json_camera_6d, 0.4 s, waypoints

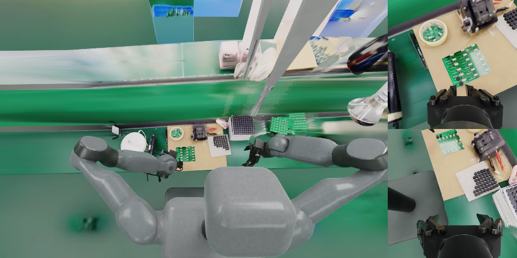R 276 159 1251, -33 30 90, 25 -89 39, 89. L -92 191 1339, 13 4 99, 94 32 -13, 22. Camera 1358, 0 -40 -92
{"right": {"position": [0.276, 0.159, 1.251], "rotation": [-0.910, -0.352, -0.221, 0.249, -0.888, 0.386], "gripper": 0.089}, "left": {"position": [-0.092, 0.191, 1.339], "rotation": [0.321, -0.947, -0.004, 0.939, 0.318, -0.134], "gripper": 0.022}}

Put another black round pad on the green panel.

{"right": {"position": [0.276, 0.159, 1.251], "rotation": [-0.909, -0.353, -0.221, 0.251, -0.888, 0.386], "gripper": 0.089}, "left": {"position": [-0.101, 0.199, 1.287], "rotation": [0.330, -0.944, -0.003, 0.934, 0.328, -0.140], "gripper": 0.060}}
